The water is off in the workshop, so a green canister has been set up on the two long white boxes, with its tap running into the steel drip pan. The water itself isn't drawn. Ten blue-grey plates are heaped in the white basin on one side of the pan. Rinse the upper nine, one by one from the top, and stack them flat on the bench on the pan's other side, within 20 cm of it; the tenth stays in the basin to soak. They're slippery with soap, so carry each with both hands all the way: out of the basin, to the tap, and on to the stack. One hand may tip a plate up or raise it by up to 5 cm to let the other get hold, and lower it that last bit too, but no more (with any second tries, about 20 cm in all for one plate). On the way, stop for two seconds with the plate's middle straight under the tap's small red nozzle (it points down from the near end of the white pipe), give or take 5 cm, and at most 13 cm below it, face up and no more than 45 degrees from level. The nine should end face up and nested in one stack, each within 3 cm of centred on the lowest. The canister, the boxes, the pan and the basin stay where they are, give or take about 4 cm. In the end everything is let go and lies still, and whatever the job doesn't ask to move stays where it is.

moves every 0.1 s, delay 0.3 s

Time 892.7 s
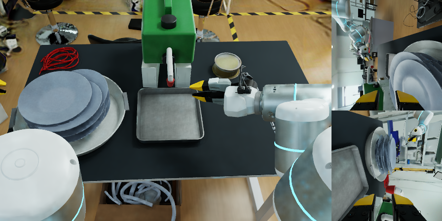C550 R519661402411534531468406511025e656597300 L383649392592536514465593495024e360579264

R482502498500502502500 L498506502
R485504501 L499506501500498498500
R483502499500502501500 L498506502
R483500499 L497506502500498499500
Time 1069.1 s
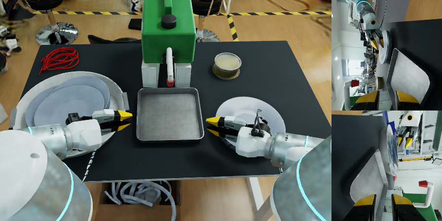C550 R534686388414528542479405521024e653615270 L471678387584531544474595481024e360611259

R486500499500505502500 L478500503
R486499499500504502500 L479499503e506494484
R486499498500504502500 L480498502e506495484
R487500499500504502500e483532492 L478500503501499500500
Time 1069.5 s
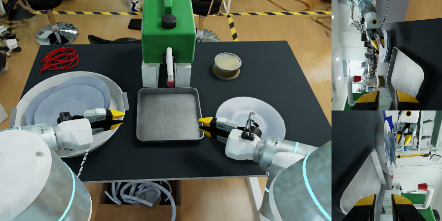C550 R528686388416526547482404521024e650627268 L466677387585530543475595483024e361608255

R485500499500504502500e481533491 L479500502
R488506498500505501500 L478501503
R488506498500505501500 L479500502
R487504499500504501500 L480500502501500500500
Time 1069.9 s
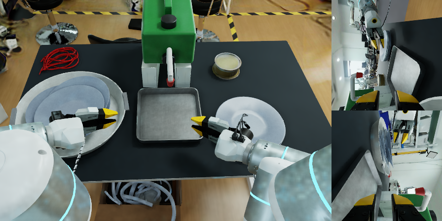C550 R521684388418523552486403520024e644641266 L460676388585530543475595483024e363605250

R487503499500504501500 L480499502
R487503499500504501500 L478500503
R486502499500504502500 L479500502
R487503499500503501500 L481501502501499500500e501488499
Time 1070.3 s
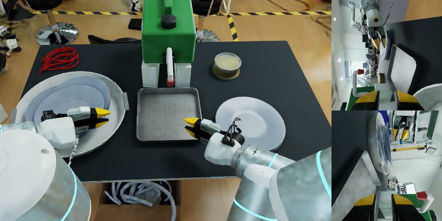C550 R516684387421521558489403520024e636653264 L454675388586528542476596485024e364603248

R487504499500503501500 L481501502e500488500
R486504499 L483502500
R486504499 L484502500500501500500
R487503499499502500500 L481502501
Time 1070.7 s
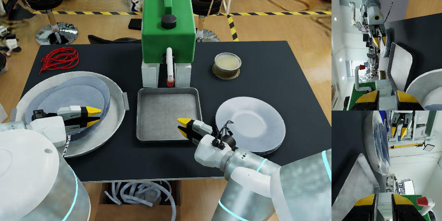C550 R510684387423519561491402520024e627663264 L447675389586528543476596486024e365600246

R485501499 L478503502
R483502498500502501500 L480502502501499500500
R486503499 L481501502
R486504499 L480502502e499488504
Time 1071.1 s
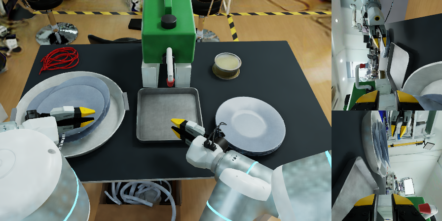C550 R504684387425519563493402520024e621671265 L442675389587527542477596486024e365597246

R487504499499499499500 L481502501500500500500e498487505
R484501499499498499500e499508522 L483503500
R484502499499497499500 L484504501
R483502499500497499500 L482503502501500500500
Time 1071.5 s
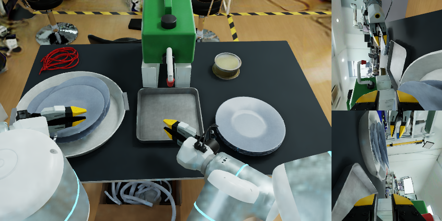C550 R498684386426518564494402520024e614677267 L435675390586526543477597488024e365595246

R485502499499498499500 L482502502
R484502499 L481502502e498491505
R484501499499498499500 L482502501e498490506
R484503499499496499500 L484503500500501501500
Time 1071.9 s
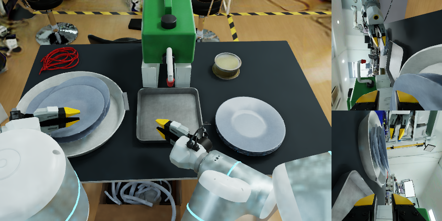C550 R493684386424519562492402521024e613680275 L430676389587525542478597488024e365593247

R484501499499494499500 L484504500
R486502500499495498500 L482504501
R486501500499495497500 L481503501
R484500499499494498500 L482502502500500500500
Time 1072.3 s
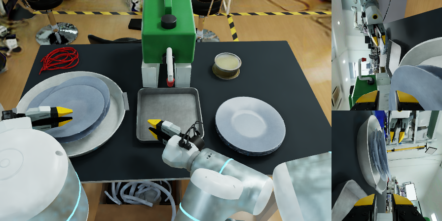C550 R486684385422521559491403522024e611682284 L425676390588524542478597490024e364591248

R483498499499494499500 L482502502
R485500499499495498500 L482502502501500500500
R490499500499496499500 L487501502
R489499500499496499500 L486502502e498493507
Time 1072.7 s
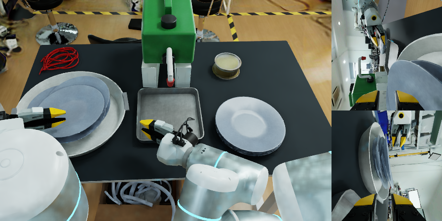C550 R480684385418524552486403522024e612681298 L419678390588524541478597490024e364591249

R488500499499496498500 L486502501e498492508
R485499499500495498500 L484504500
R484499499500495499500 L484505500
R485500500499495498500 L483504500
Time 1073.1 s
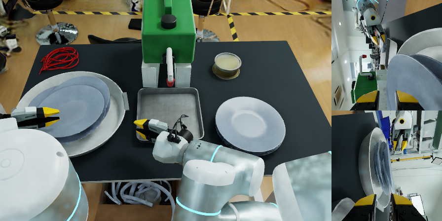C550 R475684384416526547483404523024e612680309 L414678391588523542479597491024e363590250

R486502500498495498500 L482503501
R485499500499495498500 L482503501500500500500
R488500500500496498500 L485503501
R487500500 L484503502
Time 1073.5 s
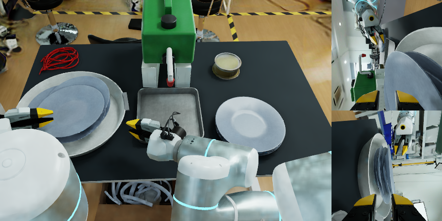C550 R469684383413528541480405523024e610678320 L408679391588523541479597491024e363589252

R486501500 L485502502
R485503499499499499500 L483502502
R486503500e487500516 L483502502
R486501501499498499500 L483502502
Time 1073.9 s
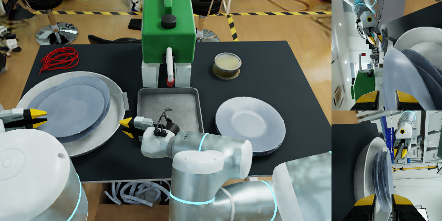C550 R464683383412530537477405522024e607676329 L403680391588523541479597491024e362589253

R485502500 L483502502
R486501501e484504509 L483502502501500500500
R487502500500499499500 L484502502
R492503500 L488502502
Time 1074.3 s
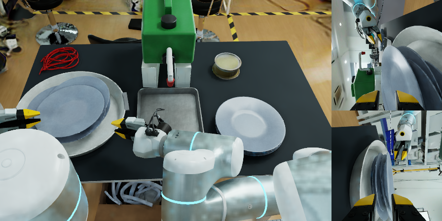C550 R458683383411531534476406522024e601677334 L397680391588523541479597491024e362590255

R493502501 L489502501
R492503500 L490501501
R491503501 L489501502
R492503501 L490501502
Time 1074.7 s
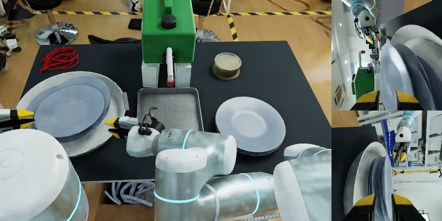C550 R453682382411531533475406522024e596677337 L392681391588523541479597492024e361591256

R493503501 L491501501
R494503500 L492501501
R494503500 L492500501
R495503501 L493500501
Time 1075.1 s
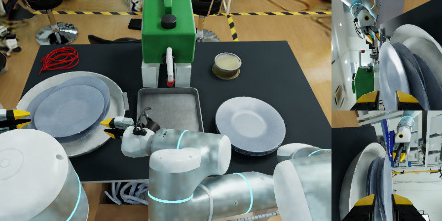C550 R450682382411531533476406522024e592679338 L389682391588523541479597492024e361591257

R495503501 L493500501
R497504501 L494500501
R497503501 L495500501
R497503501 L495500501
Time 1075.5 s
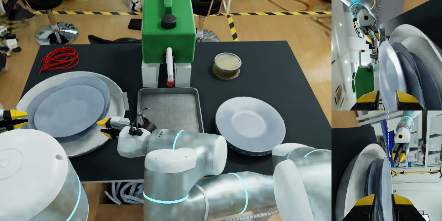C550 R447682382411531533476406522024e589680339 L387682392588523541479597492024e360591258

R496502501 L495500501
R496503501 L495500501
R497503501 L495500501
R497503501 L495500501
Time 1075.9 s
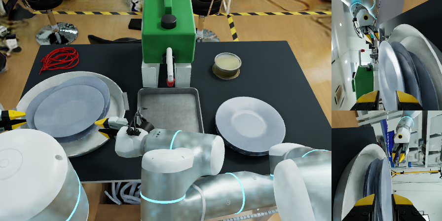C550 R446682382411531533476406522024e587680340 L385683392588523541479597492024e360592258

R497504501 L495500501
R496503501 L495499501
R497503501 L495499501
R498503501 L496499501
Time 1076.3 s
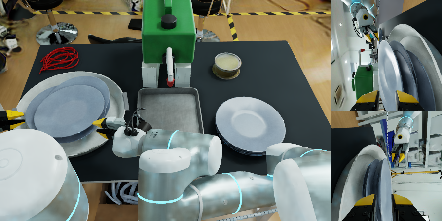C550 R444682382411531533476406522024e585681340 L383683392588523541479597492024e360592259

R500503501 L497500501
R500503501
R500503501
R501503501
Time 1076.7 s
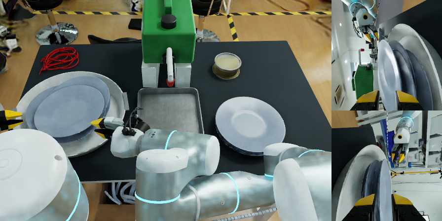C550 R443682381411531533475406522024e584681340 L382683392588523541479597492024e360592260

R501503501
R501503501
R501503501
R501503501
R501503501
R501503501
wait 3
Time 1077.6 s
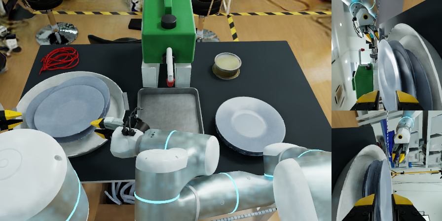C550 R443682382411531533475406522024e583681340 L382683392588523541479597492024e360592260

R495503502
R491505504
R488505504
R489504504
R490503504
R491503504
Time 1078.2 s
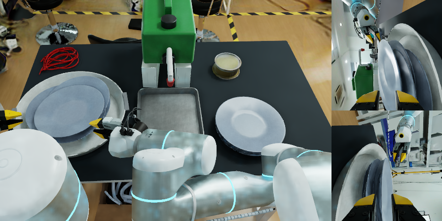C550 R441684383411532534475406522024e582682340 L382683392588523541479597492024e360592260

R491502503
R492502502
R493501502
R494502502500499501500
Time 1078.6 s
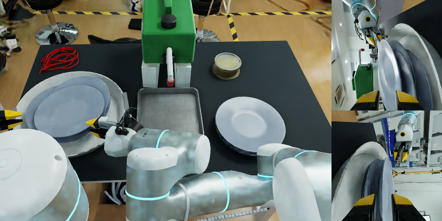C550 R437686384411532534475406522024e579682340 L382683392588523541479597492024e360592260

R494501502
R496502502
R495501502
R494501502
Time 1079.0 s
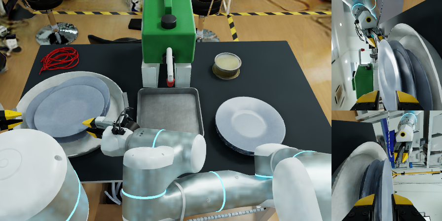C550 R435686385411531533475406522024e577683341 L382683392588523541479597492024e360592260

R495502501
R496501501
R495500500
R495500501
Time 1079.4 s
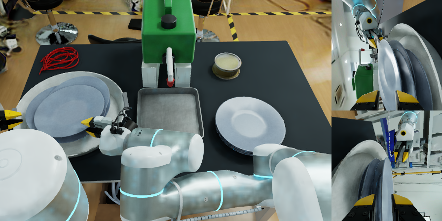C550 R433687386411531533475406522024e576683341 L382683392588523541479597492024e360592260

R495501501
R495501501
R494501501
R495500501
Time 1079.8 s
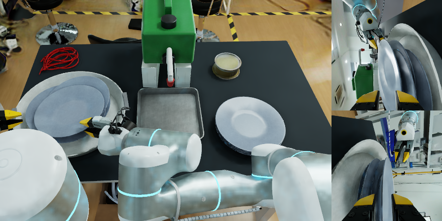C550 R432688386411531533475406522024e575683341 L382683392588523541479597492024e360592260

R497500500
R498499500
hold
R498499499
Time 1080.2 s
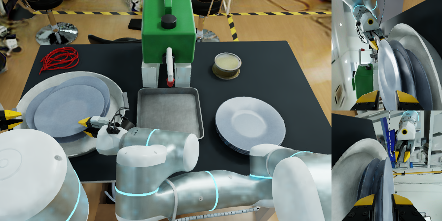C550 R430688387411531533475406522024e574683341 L382683392588523541479597492024e360592260

R498499499
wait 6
R500499500500500500476
R500499500500500500476
R500499500500500500488
R501497501
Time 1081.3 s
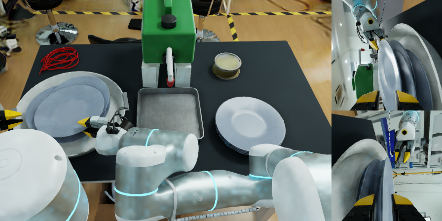C550 R430688387411531533475406522018e573683341 L382683392588523541479597492024e360592260

R501496501503500505500 L505500502
R501495500505500508500 L510501505
R505504499503501508498 L514500506
R504505500501501505498 L514501505
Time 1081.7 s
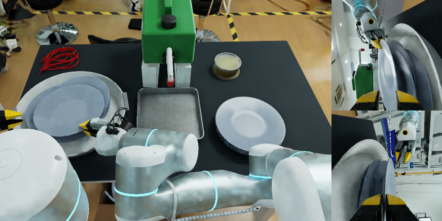C550 R429687387410529533477405521003e574684339 L382683392588523541479597492024e360592260

R504503502 L513502504
R502499502 L512503504
R501497502 L511502504
R501498501 L510502503
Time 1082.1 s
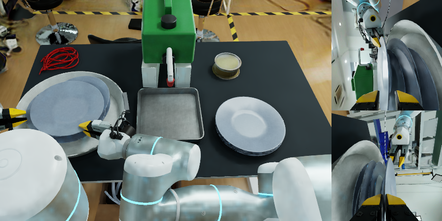C550 R430688386408520534485403517003e579688328 L385683394588523542478597492024e359592260

R501498501 L509502503
R501498501 L508502502
R501498502 L508502502
R501498502 L507502502
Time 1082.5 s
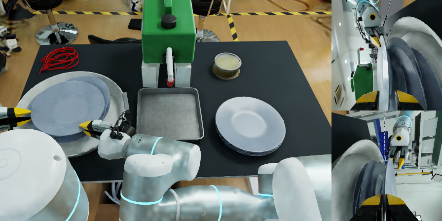C550 R430688386408520534485403517003e579689328 L388684395588523542478597492024e359593260

R501498501 L507502502
L506502502
L506501502
L506501502
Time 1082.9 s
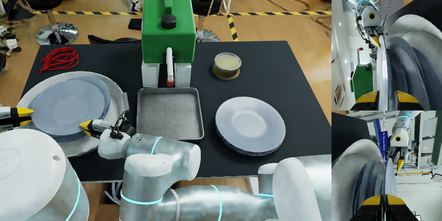C550 R430688386408520534485403517003e579689328 L390684396588523542478597492024e359594261

L507501502
L507502502
L507502502
L506502502
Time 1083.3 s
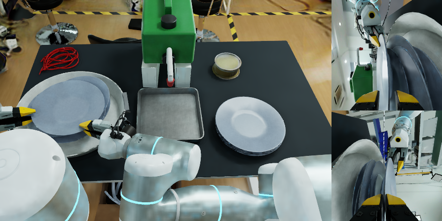C550 R430688386408520534485403517003e579689328 L391685397588523542478597492024e359594261

L506502502
L506501502
L505501501
L503501500
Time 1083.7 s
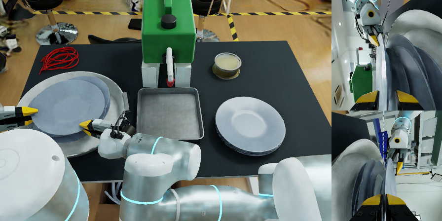C550 R430687386408520534485402517003e579688328 L393685398588523542478597492024e359595261

L502501500
L502501500
L502501500500500499505
L502501500
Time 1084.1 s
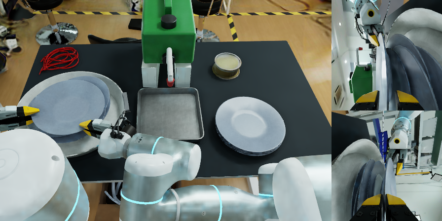C550 R430687386408520534485402517003e579688328 L394685398588523541479597492024e359595262

hold
hold
hold
L501500500500500500471
L500500500500500500471
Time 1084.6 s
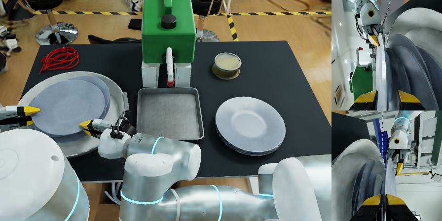C550 R430687386408520534485402517003e579688328 L394685398588522541479597492028e359595262

L500499500500500500485
R500500500
R505498500 L506497500
R511495500 L511495500
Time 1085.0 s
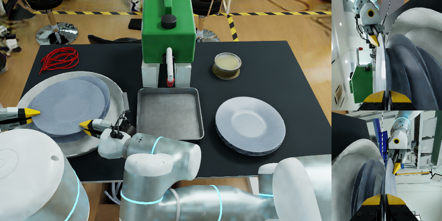C550 R430687387408520534485402517003e579688328 L394686398588522541479597492004e359595261

R514494500 L515494500
R513494500 L514493500
R513493500 L514493500
R514493500 L514492500
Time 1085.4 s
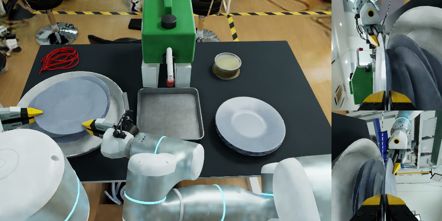C550 R433686387408520534485402517003e582688328 L397685398588522541479598492004e359595261

R514493500499500499498 L515492500
R513493501 L514492500
R508495501 L509494500
R509497500 L510495500
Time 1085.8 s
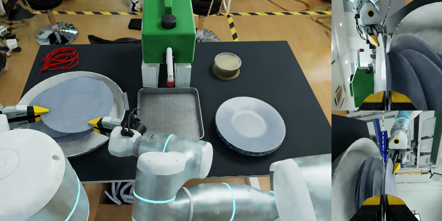C550 R439684387408520534485403517003e587686329 L403683398588522541479598492004e359594260

R512498500 L512496500
R514497500 L515496500
R514497500 L515495500
R515497500 L515495500499500499497
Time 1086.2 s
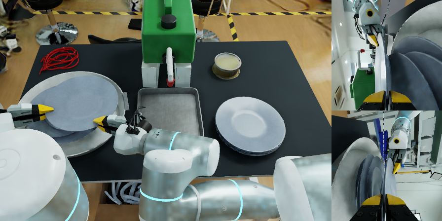C550 R443682387408521534484403517003e591683331 L407681399588522541479598492004e360594259

R515497500 L516496500
R515497500 L516496500
R514498500 L516496500
R509499499 L510497499
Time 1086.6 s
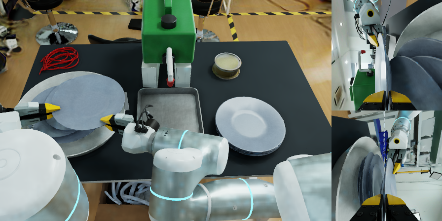C550 R449681387408521534484403517003e598681330 L413680399589522541480598491004e360594258

R509500499 L510499499
R512501500 L512500499
R515501500 L516500500
R515501500 L516499500
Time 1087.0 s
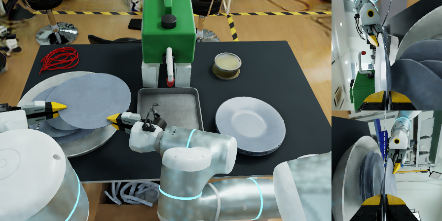C550 R454680388408521534484403517003e603678329 L418679399589522541480598491004e360594258

R515500500 L516499499
R515500500 L516499499
R516501500499500499498 L516500499
R516501500 L517500500
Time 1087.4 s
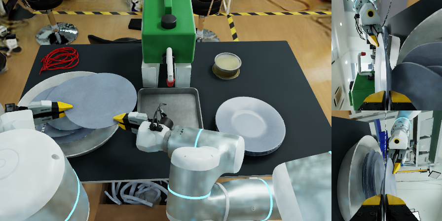C550 R459680388408521534484403517003e609675327 L423679399589522541480598491004e360595258

R511501500 L512500500
R510502500 L511500500
R513503500 L513501500
R516503500 L516501499
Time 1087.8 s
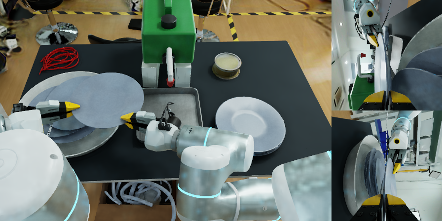C550 R465679388409522534483403517003e616671325 L429679399589522541480598491004e360596258

R516503500500499500498 L517501499500499499497
R516503501 L516501500e500510498
R516503500 L517500500
R515502500 L516500499
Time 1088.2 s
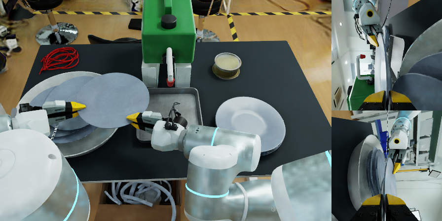C550 R470680388408521534483403517003e621668321 L434679400588522541480598491004e360598259

R516502500 L516500499
R510502500 L510500499
R510503501 L511501500
R512504501499499500498 L513502500
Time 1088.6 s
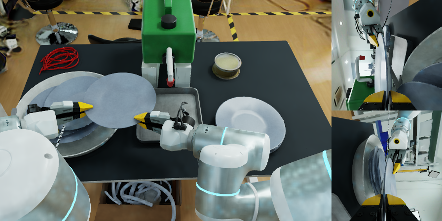C550 R476680389408521533483403516003e628663317 L440679400588521542480598491004e359601259

R516505501 L516502500500499500497
R516504501 L516502499
R516504501 L517502499
R516504501 L517502499
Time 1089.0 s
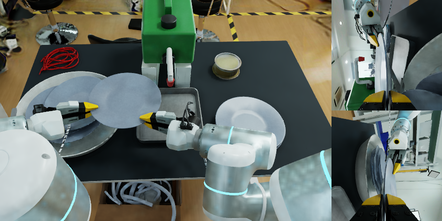C550 R480681389408521532483403516003e633659313 L444680400588521542480598491004e359604260

R517504501 L517502500500499500497
R517504501 L517502500
R511503501 L511501499
R510503501499499500498 L510501499
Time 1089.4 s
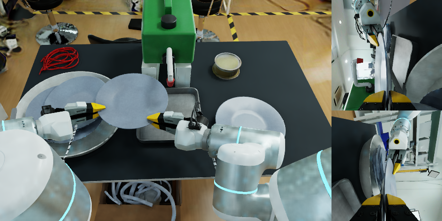C550 R486681389408521532483403516003e638654309 L450681400588522543480598491004e359607261

R513504502 L513502499
R517505502 L517502499
R516505502 L517502499
R517505502 L517502499500499499497
